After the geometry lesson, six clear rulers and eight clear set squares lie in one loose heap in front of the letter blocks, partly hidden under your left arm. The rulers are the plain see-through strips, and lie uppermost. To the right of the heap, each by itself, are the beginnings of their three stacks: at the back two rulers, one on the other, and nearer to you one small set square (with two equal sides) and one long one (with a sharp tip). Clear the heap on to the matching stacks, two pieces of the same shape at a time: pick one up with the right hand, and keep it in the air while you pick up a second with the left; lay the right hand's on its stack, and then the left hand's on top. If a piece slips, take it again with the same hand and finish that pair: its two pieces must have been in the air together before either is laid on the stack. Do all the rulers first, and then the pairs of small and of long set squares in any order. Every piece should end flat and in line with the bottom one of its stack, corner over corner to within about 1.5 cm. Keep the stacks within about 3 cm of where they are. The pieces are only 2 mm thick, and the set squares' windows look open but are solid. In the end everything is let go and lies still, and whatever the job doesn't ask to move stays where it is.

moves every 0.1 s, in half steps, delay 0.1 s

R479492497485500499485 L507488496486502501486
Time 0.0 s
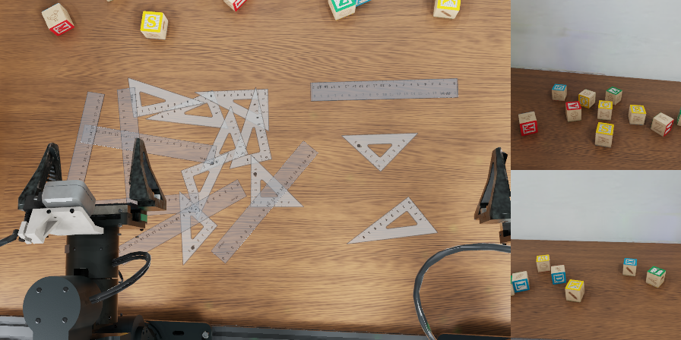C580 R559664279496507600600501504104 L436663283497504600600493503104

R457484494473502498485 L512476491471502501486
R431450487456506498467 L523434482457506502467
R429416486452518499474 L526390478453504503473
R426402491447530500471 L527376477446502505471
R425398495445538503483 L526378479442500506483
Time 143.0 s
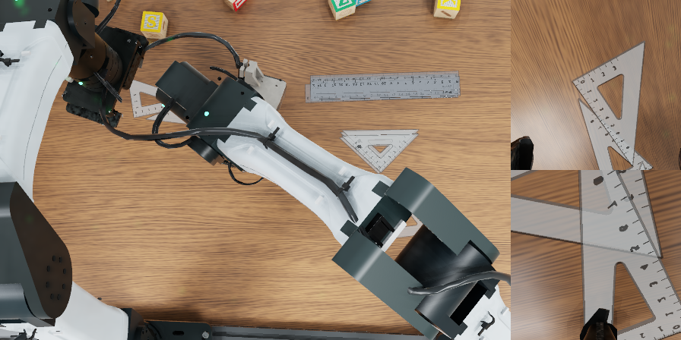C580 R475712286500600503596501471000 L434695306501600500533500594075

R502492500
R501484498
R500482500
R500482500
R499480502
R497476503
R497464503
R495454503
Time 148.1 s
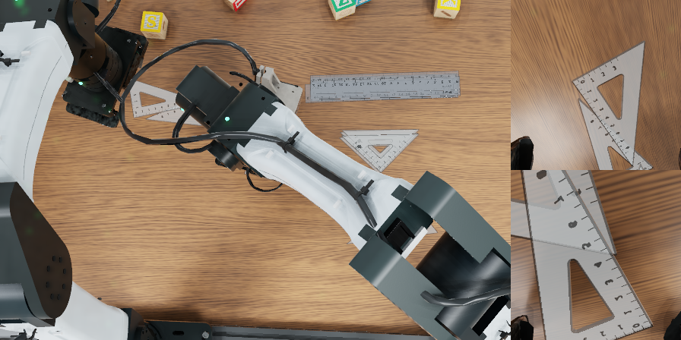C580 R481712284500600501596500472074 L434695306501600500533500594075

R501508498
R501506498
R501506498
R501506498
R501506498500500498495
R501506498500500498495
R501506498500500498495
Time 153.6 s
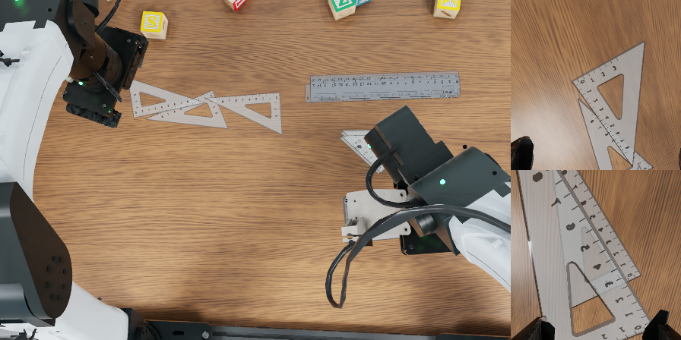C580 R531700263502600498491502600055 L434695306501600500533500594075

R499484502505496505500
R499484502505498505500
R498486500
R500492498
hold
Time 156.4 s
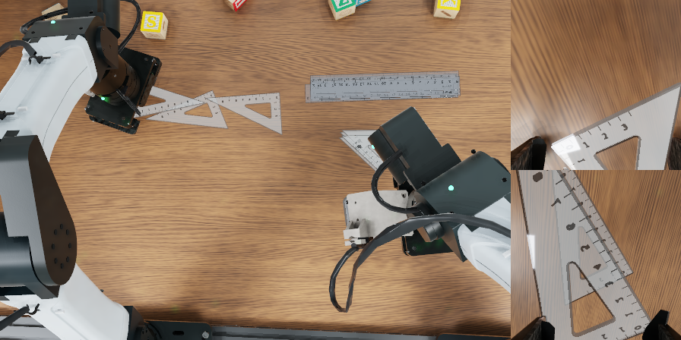C580 R530698263499600501489499599055 L434713306501600500533500594063

L500500500500500500495
L500500500500500500495
L500500500500500500495
L500500500500500500495
L500500500500500500495
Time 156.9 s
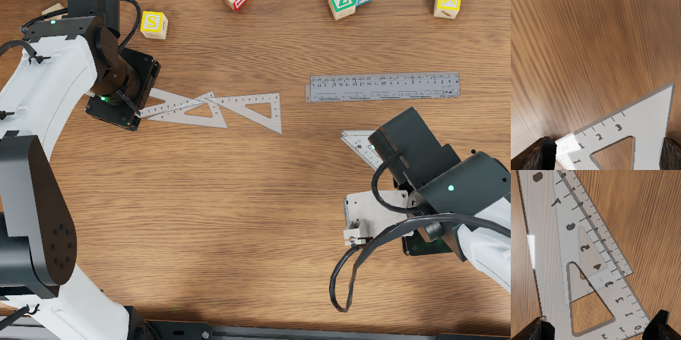C580 R530698263499600501489499599055 L434713306501600500533500594055

L500500500500500500495
L500500500500500500495
L500500500500500500507
hold
hold
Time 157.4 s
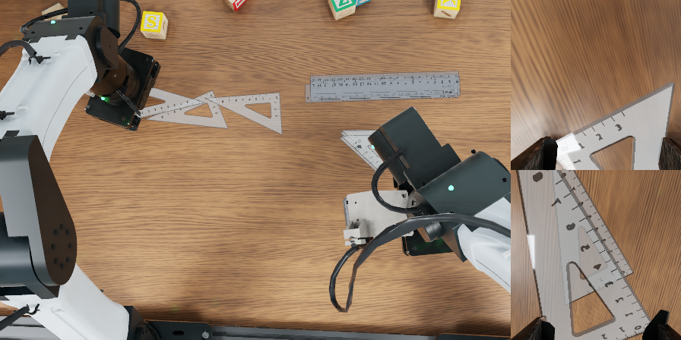C580 R530698263500600501489499599055 L434713306501600500533500594055

hold
L500494500
L500488500
L500474502
L501462504
L499438506
L500414516508500500500
L513400522515512501500
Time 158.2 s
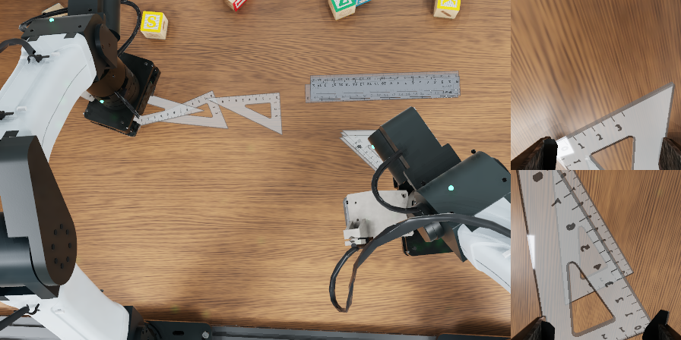C580 R530698263500600501489499599055 L434711302502600493533506594055

L527394520518522500500
L554408504516552498500
L581426493516578498500
R502522500499500502500 L606444477514598497500
R503546497499502506500 L616458458510606498500
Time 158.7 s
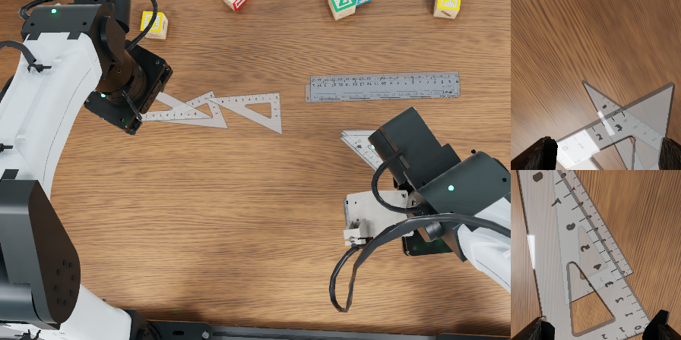C580 R531699263500600501489499599055 L442700301501600496555502583055

R503558495499502506500 L624474440506608499500
R503560493497500505500 L628480435504608499500
R499550496 L631482436505606497500
R499542496 L630484441507604496500
R498526499 L611484449507592496500
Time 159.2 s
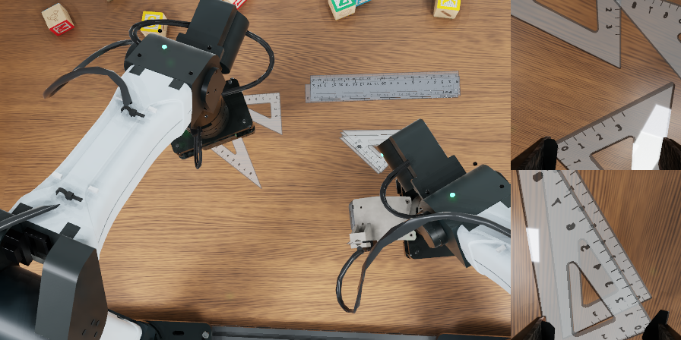C580 R532708262497600501490498599055 L468699289500600495596502528055

R498516499 L595482457507582496500
R496510501 L566482474507562496500
R497510503 L552482484507550496500
R497510503 L532482497505530497500
R497510503 L521482503505518497500
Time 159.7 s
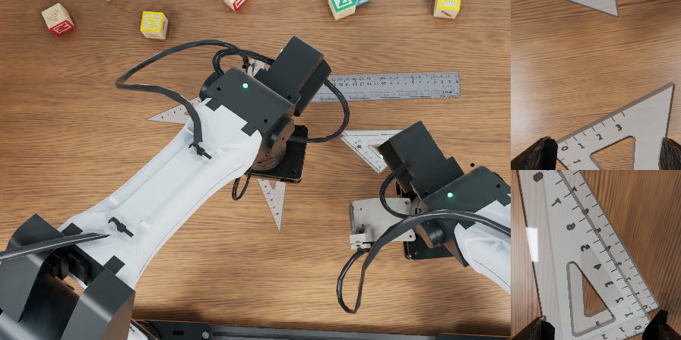C580 R532710262497600501490499599055 L483699280499600495599500484055

R498506500498500500514 L516482508505510497500
R498502500499500502513 L515482511507508496500
R497492503500500502507 L515482511507506496500
R495486505 L514482509505506497500
R495466505 L514482509505504497500
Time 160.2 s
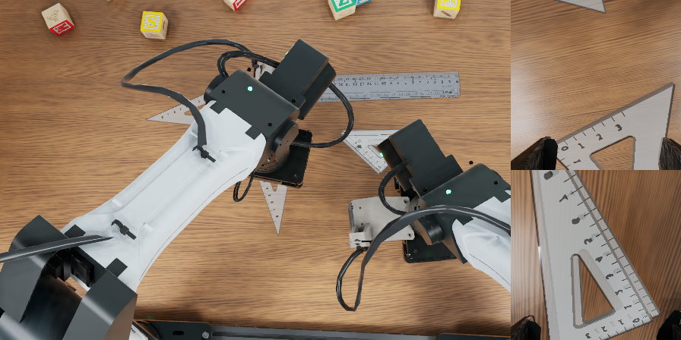C580 R532711262496600500490500599067 L484698280499600495598500479055

R494446508 L512486509505502497500
R494424528507506503507 L505492505
R495410546512510505507 L502496501
R514418577511536504500 L500496502
R534428599511558502500 L500496502
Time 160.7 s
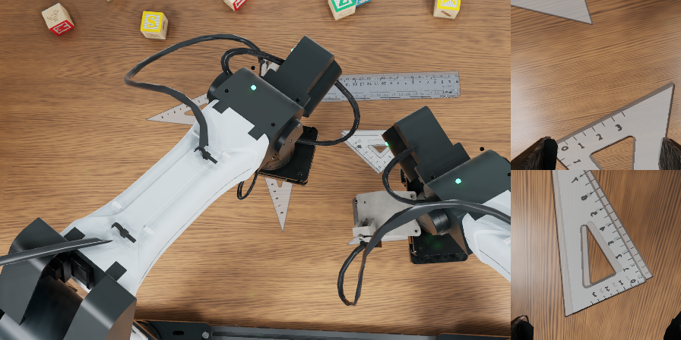C580 R533702263498600496494503600074 L485697281500600497597499478055

R548450618508570498500 L500496500
R558470622503574495500 L500496502
R563484621503572493500 L521496493502516500500
R568488622503572493500 L541498484502532500500
R561488609503566493500 L573500470502558500500
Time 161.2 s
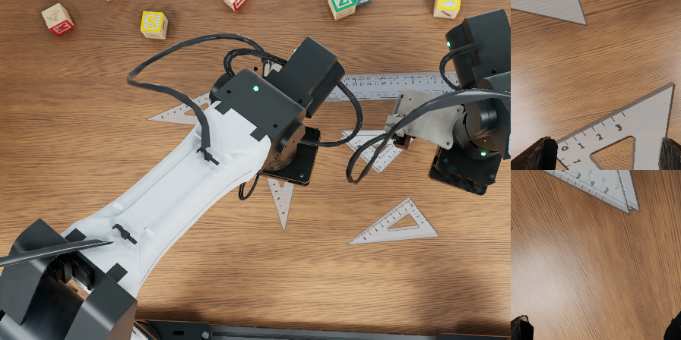C580 R544696286497600499537502593074 L487697280501600498596498474055

R553490596503560493500 L590506462502576501500
R539488571503548493500 L602516455501592506500
R530488557503538493500 L604524451500598508500
R518486535503526495500 L604526451502602510500
R511488522503516495500 L604524453504604509500
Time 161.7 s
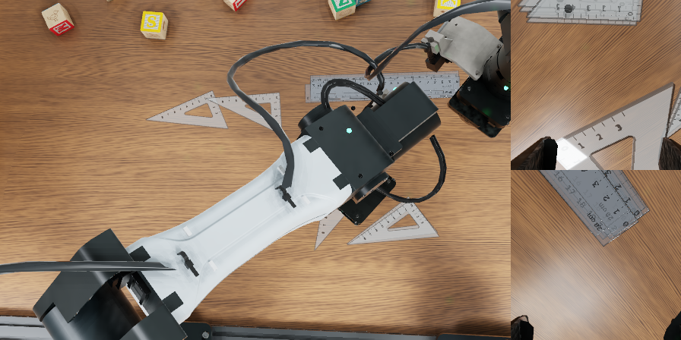C580 R552696301499600499564501577074 L510695272504600501569498428055

R507488513503510495500 L589524459504594507500
R507488513503508495500 L576524466502584508500
R505488513503506495500 L550524478502564510500
R507488513503506495500 L536524485502550508500
R505490511 L512524491500530508500
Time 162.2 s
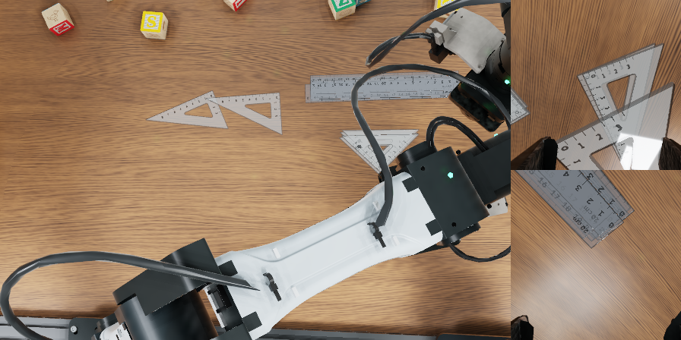C580 R553696302499600500567501574074 L530696264506600502521500402055

R503494505 L499524496498516511500
L492524500498508511500
L492524500498504509500
L492526500498502509500
L492526500498502509500
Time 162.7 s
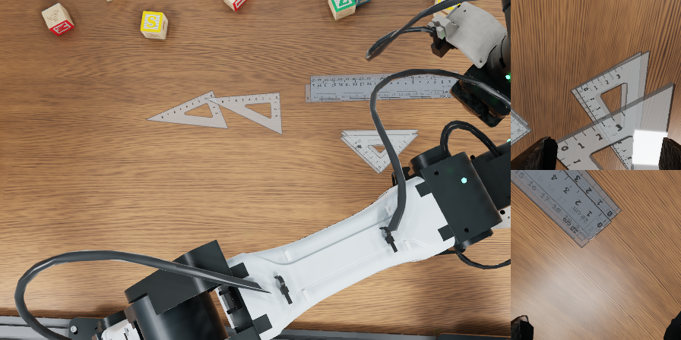C580 R554695303501600501569499573074 L531696263505600502511501401055

L492522500497502507500
L494512499
L496504501
L496502501
L496502501
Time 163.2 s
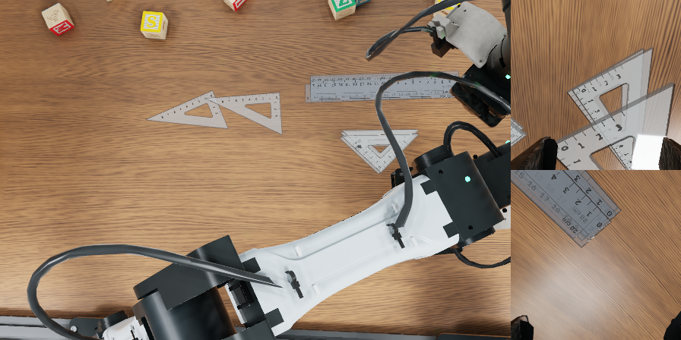C580 R554695303501600501569499573074 L531698263502600501510500400055

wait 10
L498522499500498502500
L500544498
L497560497
L494566499
L494552499
L496538499
L498522500
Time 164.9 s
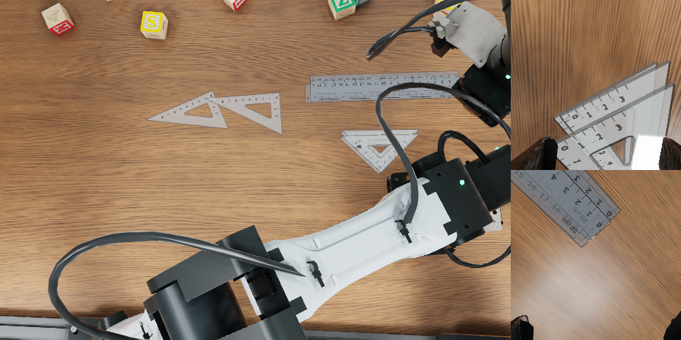C580 R554695303501600501569499573074 L530708263501600500510500400055

L498514500
L498508500
L498508500
L498508500
L499508502
L498504500500496500514
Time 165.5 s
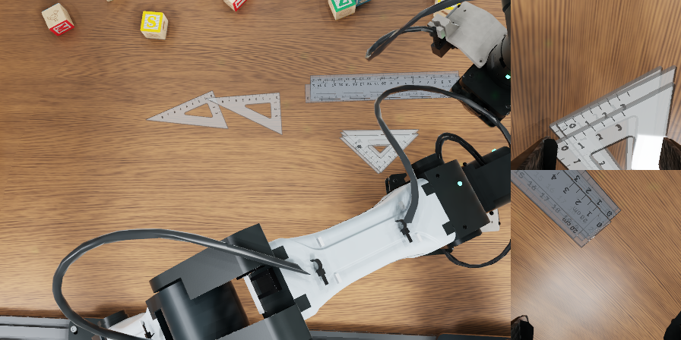C580 R554695303501600501569499573074 L530710263501600500510500400055

L500502500500496500513
L500494500500498500507
L500486500
L500466500
L504446501
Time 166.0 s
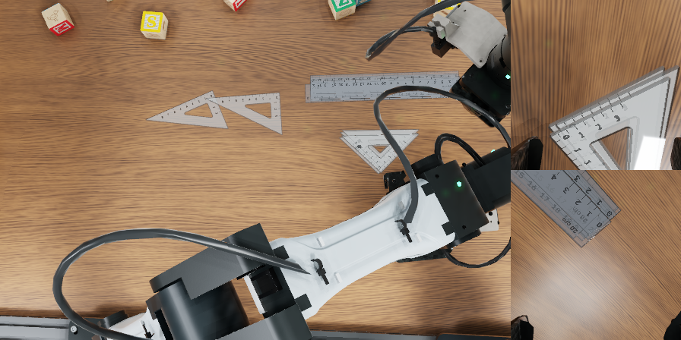C580 R554695303501600501569499573074 L529710263500600500511500401067

L487424507503500495508
L477406516505502488508
L432402518505508488500
L388410522506512490500
R473500500500496500500 L358434523504514493500
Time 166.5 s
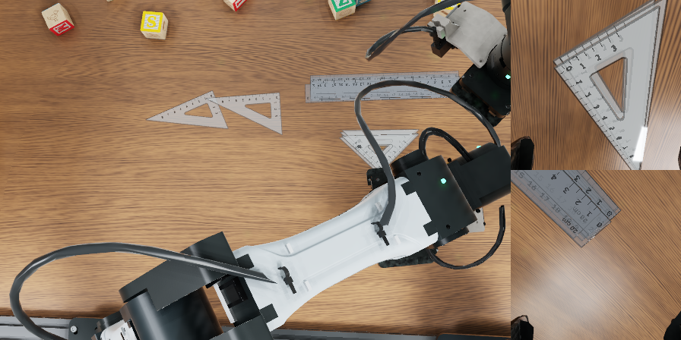C580 R554695303501600501569499573074 L521702263498600499510499401074

R446500498500494500500 L353454520503518495500
R403502498498490500500 L354466518503520495500
R370502496498488500500 L361472518504522493500
R351504496500488500500 L359476519504522493500
R344502493500490500500 L359480519504524493500
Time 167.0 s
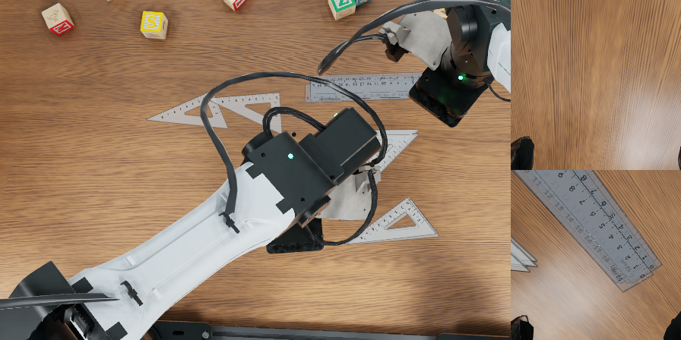C580 R538695304501600500561499579074 L487697266497600498508498400074

R344502493500492500500 L361482518507526494500
R343504496500494500500 L360486517507528494500
R345504495500494500500 L378486514507528494500
R345504495500494500500 L394486513505530497500
R363504495500494502500 L426488507505528497500
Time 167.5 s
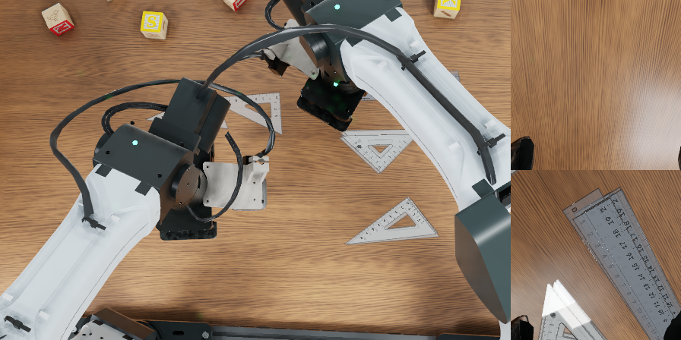C580 R504695303502600500549499587074 L457696270498600498504498400074

R380504497500496502500 L446488505505526497500
R413504498500498502500 L472488503505520497500
R434504499 L490486502505516495500
R464504496 L500486500505512495500
R483504496 L502486500505508495500
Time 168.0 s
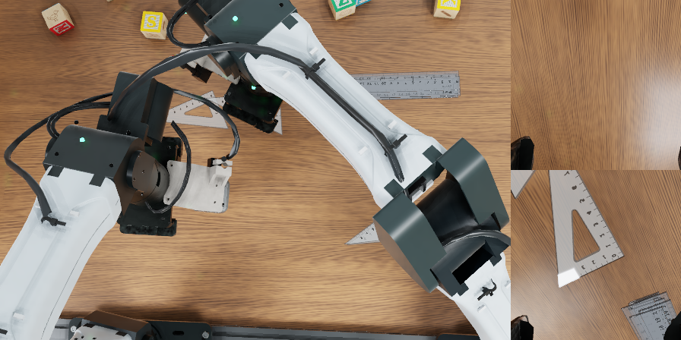C580 R483695303501600501544499590074 L448696271498600498494498400074

R493504496 L502486500505504495500
R495506495 L502486500505504495500
R495506495 L504490499
R495506495 L505494497
R495506495 L505498497
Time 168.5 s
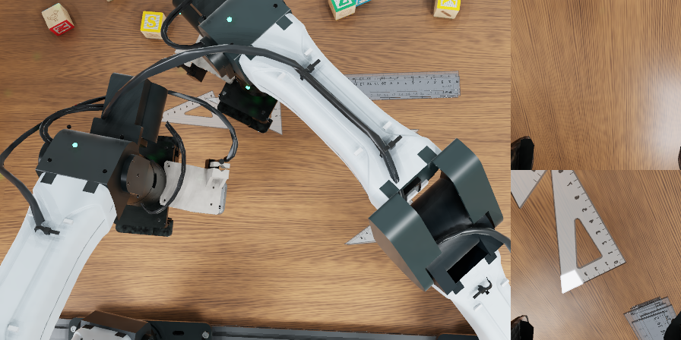C580 R482695303501600501545499589074 L448695271499600501491501400074

R495504495 L503498497
R497500497
hold
hold
hold
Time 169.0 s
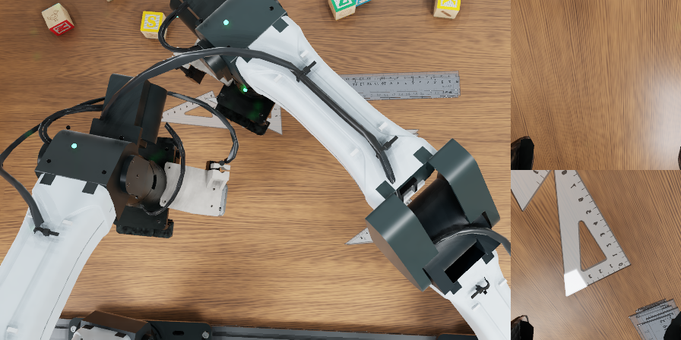C580 R482696303501600501546499589074 L448695271501600500491500400074

R501526498500498500500
R503552495500496500500
R509572488497494497500
R514572482495494495500
R509560488497494497500
R508556490
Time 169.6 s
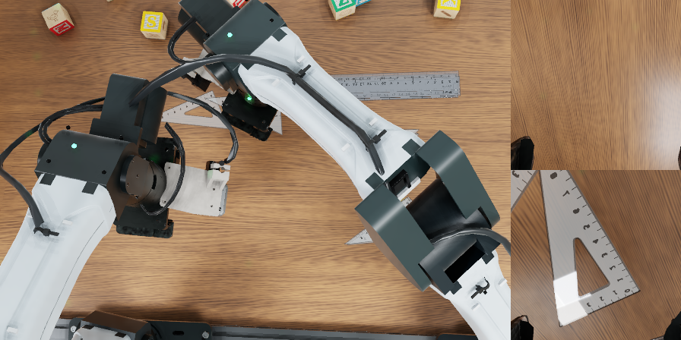C580 R482706302501600501546499589074 L448695271501600500491500400075

R508548490497496497500
R509544488497496497500
R509532488497496497500
R510522489497494497500
R508516492497494497495
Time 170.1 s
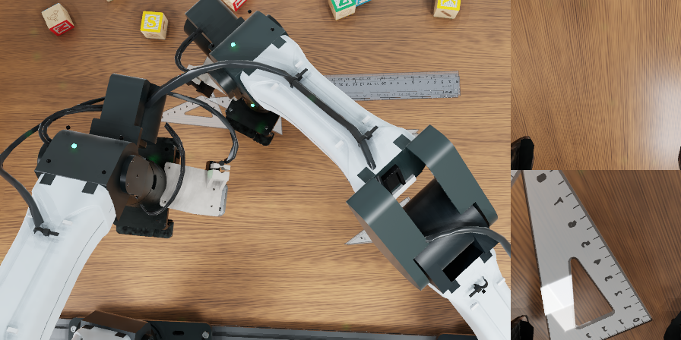C580 R482711302501600501546499589074 L448695271501600500491500400075

R508516492497494497495
R508516492498496499495
R506516490498496499495
R506512492498496499495
R505508495498498499495
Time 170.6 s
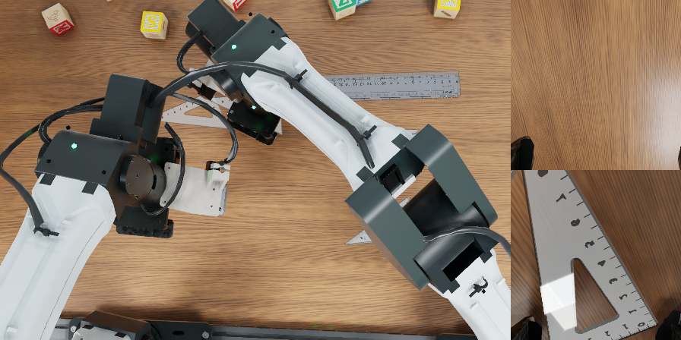C580 R482713301501600500545499589066 L448695271501600500491500400075

R505508497498498499495
R505506497500498498495
R505506497500500498495
R507506496500500498495
R507506496500500498495
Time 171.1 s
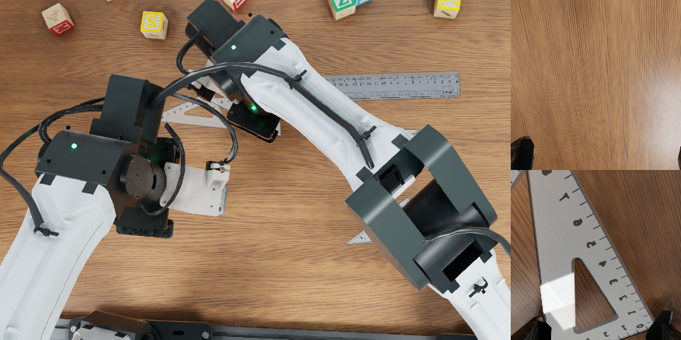C580 R482713301500600500544500590057 L448695271501600500491500400075

R507506496499500496495
R508506498499500496495
R508506498499500496495
R504500501499500496507
R501492504
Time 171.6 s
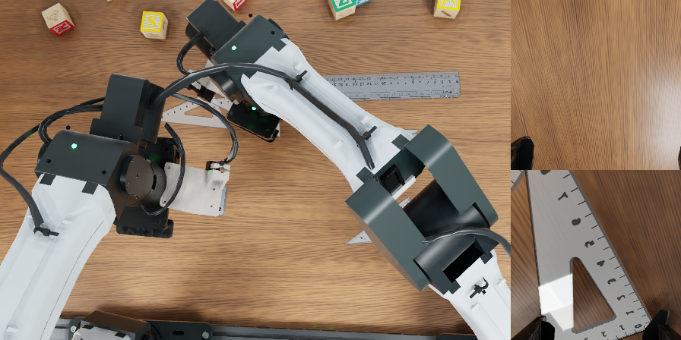C580 R482713301500600500544500590055 L448695271501600500491500400075

R499480506
R496468509
R495444512
R489422515505500505500
R506412501506492507500
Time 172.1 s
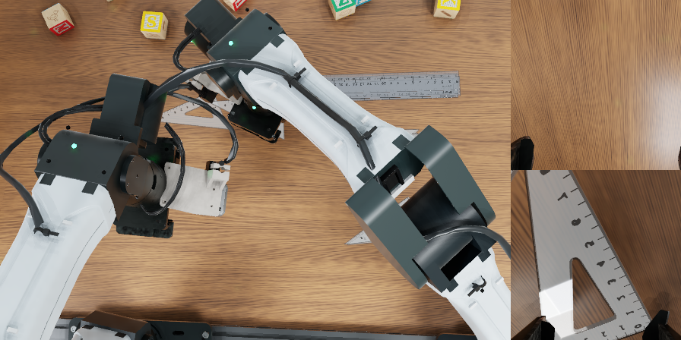C580 R483710300504600497544501590055 L448695271501600500491500400075

R527408485508484506500
R572416450508468506500
R605418430509456510500
R620436418509450510500
R627454419508450508500
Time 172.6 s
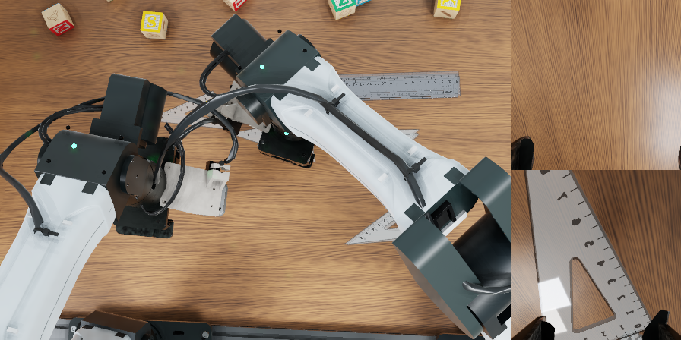C580 R496701288505600496528503596055 L448695271501600500491500400075

R628472416508452506500 L507500521
R628482414507452504500 L514500540
R611482429508454506500 L524504568498502500500
R593480443508458506500 L530510585
R565482462508466506500 L538512600496504501500
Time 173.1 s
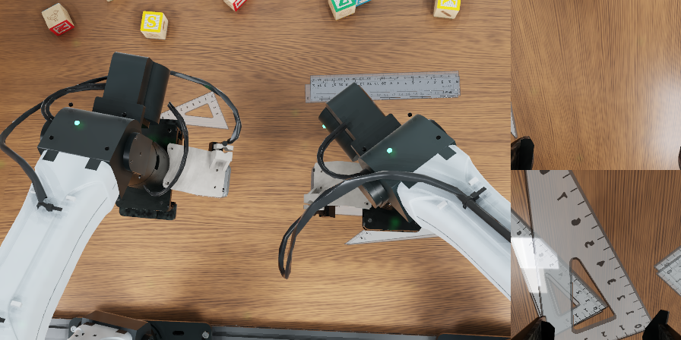C580 R524700267505600497501503600055 L450693278501600501492501400075

R547482474508472506500 L544512607499506502500
R525484492508482506500 L543512595499508502500
R509484504507490504500 L538512582499506502500
R500486508507494504500 L528514557497506503500
R500486508507498504500 L522516542497504503500
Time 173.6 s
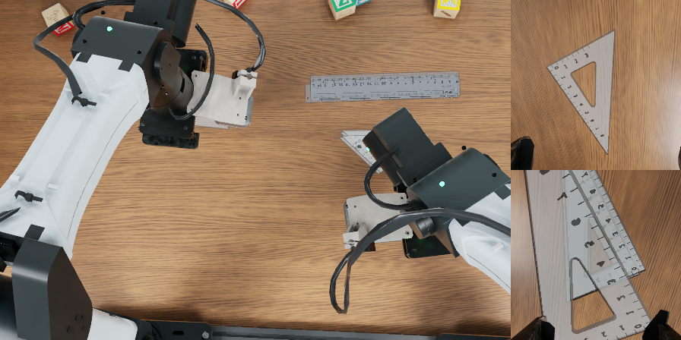C580 R532699262504600498486503599055 L456693300501600502490503401075

R500486508507500504500 L515518519495504503500
R498484511507500504500 L512518505495504503500
R498486509505502505500 L510518498495504503500
R497492507 L509518496495504503500
R497494505 L509518496495504503500
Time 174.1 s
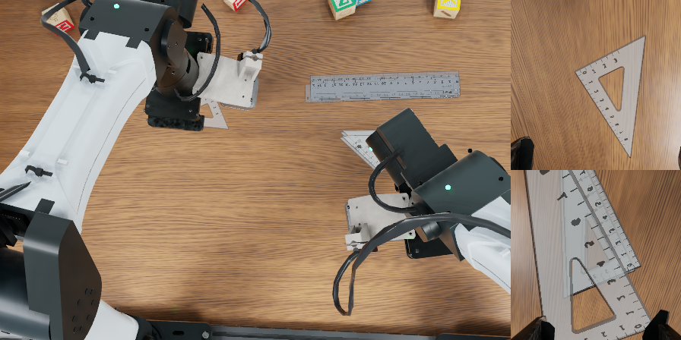C580 R532698262503600500486501599055 L458693304501600503490503401075

R497496505 L509518496495504503500
R497496505 L505516497495504503500
R497496503 L502508500
R497496503
R497496503
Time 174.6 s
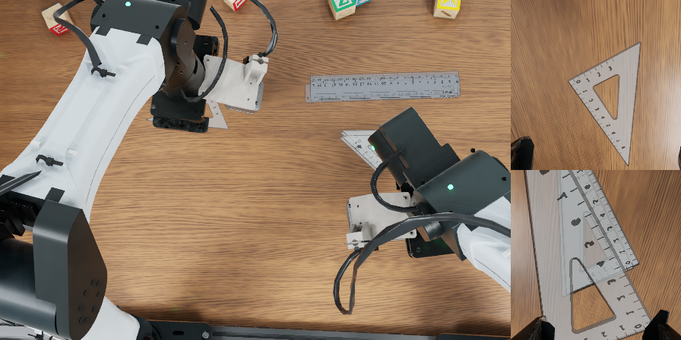C580 R532698263503600500486500599055 L459695303500600500488500401075

R497496503
R497498503
R497498503
R497498503
R497498503
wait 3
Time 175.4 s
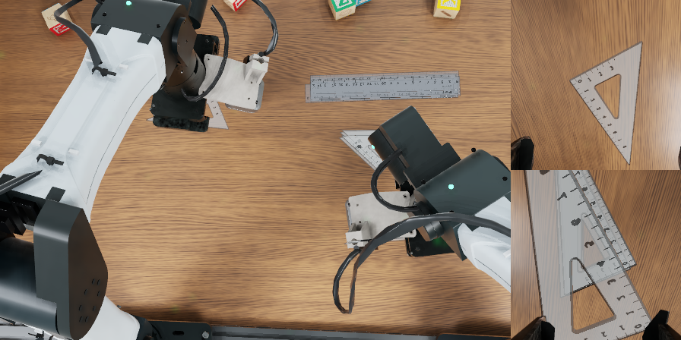C580 R532697263502600500486500599055 L459695303500600500488500401075

hold
L501528498
L503554497
L502574489
L496586476492500502500
L494576477492500502500
L495564479
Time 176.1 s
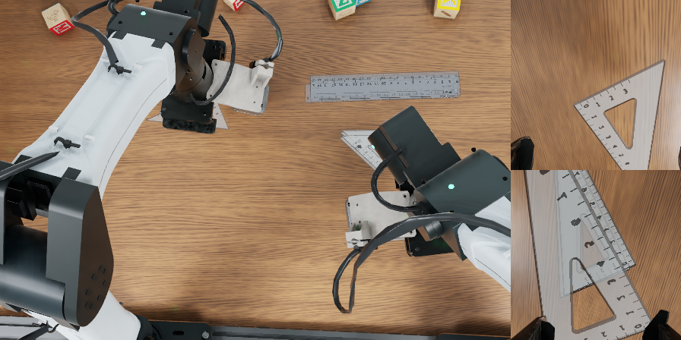C580 R532697263502600500486500599055 L460705305500600502487502401075

L495550481
L495542481
L495530481
L495522481
L496516482
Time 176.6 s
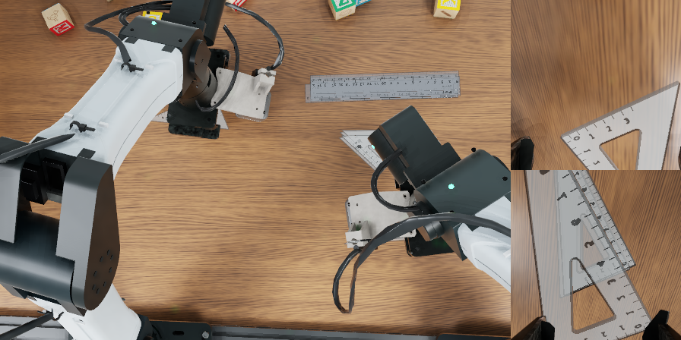C580 R532697263502600500486500599055 L459711304500600501487501401075

L496516484
L496516482496500501495
L497512486498500500495
L498506492498500500495
L500502498500500500495
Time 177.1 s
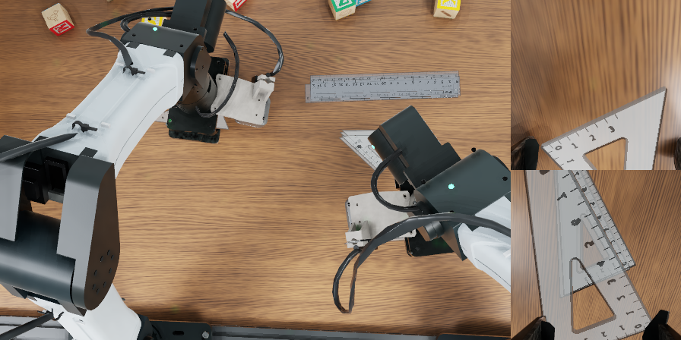C580 R532697263502600500486500599055 L459713302500600500487500401070

L500502498500500500495
L499502496500500500495
L499502496500500500495
L499502496500500500495
L500500498500500500495
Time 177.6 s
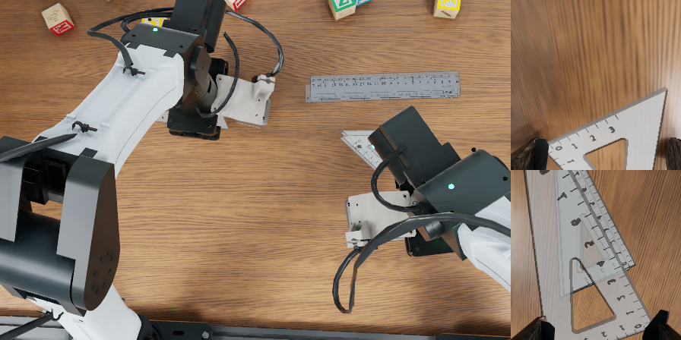C580 R532697263502600500486500599055 L459713302500600500487500401061

L500502498500500500495
L498502499500500500495
L498502499500500500495
L498500499500500500495
L498500499500500500495
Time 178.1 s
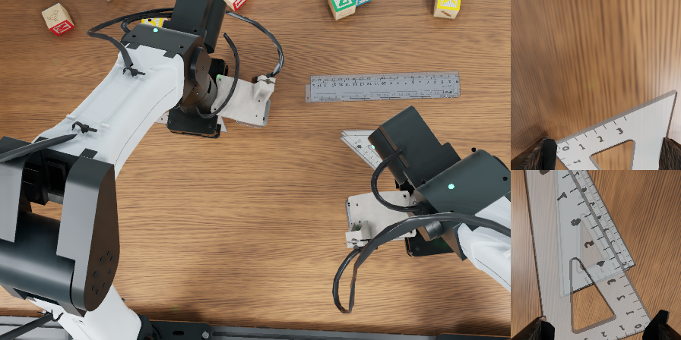C580 R532697263502600500486500599055 L459713302500600500487500401055

L498500499500500500495
L500502498500500500507
L498502499
hold
hold
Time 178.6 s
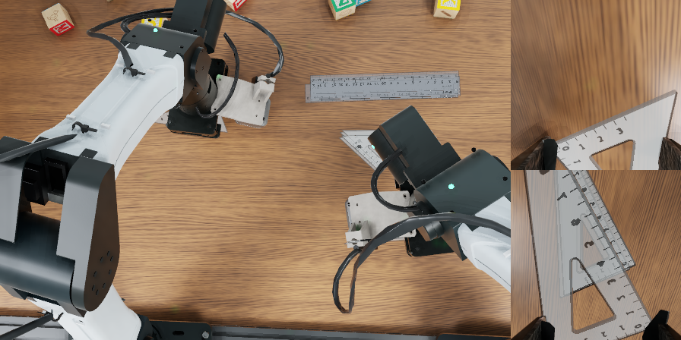C580 R532697263502600500486500599055 L459713302500600500487500401055

L500494500
L502488500
L500476502
L501464504
L501438506
L505416513
L520398522513490495500
L535390525519482495500
L568406502518456496500
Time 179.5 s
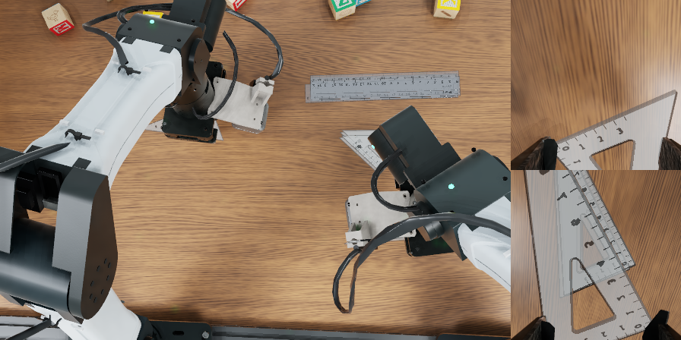C580 R532697263502600500486500599055 L459706298498600493488493401055

L594426482516434496500
R500522498500498502500 L613450465514418497500
R499544496499498506500 L617462458514410497500
R505562485495498503500 L604470461512412497500
R515572468487498499500 L589474467510418498500
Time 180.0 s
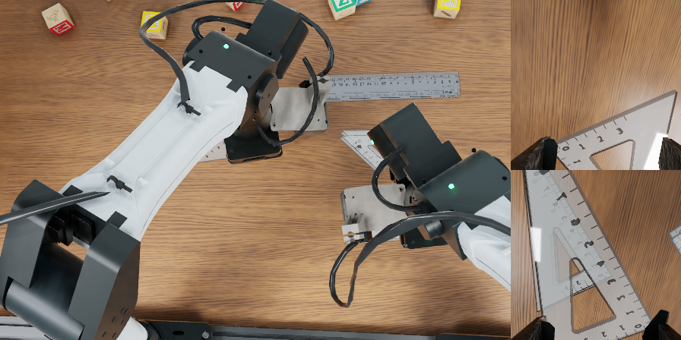C580 R530700266498600505486494599055 L480700289497600496520497402055

R514562470489498498500 L563474481510430498500
R514550472489498498500 L550474492510442498500
R512532474491498496500 L530474507509460496500
R512522474491498496500 L518474516509474496500
R511516477493500497500 L511476520507484496500
